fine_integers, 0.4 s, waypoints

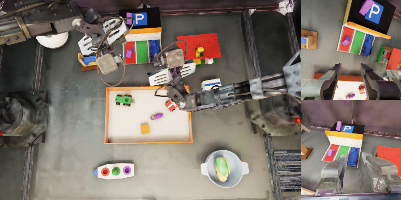R 188 -59 120, 90 26 -35, 28 -96 0, 33. L 209 84 152, 15 -30 -94, 28 -90 33, 37. Camera -108 -17 725, 22 1 -98, -4 -100 -2
18762,-5905,12022,-24330,-3474,-16881,3324,20919,8379,15228,27785,4340,1458,3719

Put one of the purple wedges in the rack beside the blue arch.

19712,-1785,12355,-23984,-4030,-16653,3382,30293,6219,13199,30199,-111,3174,3792
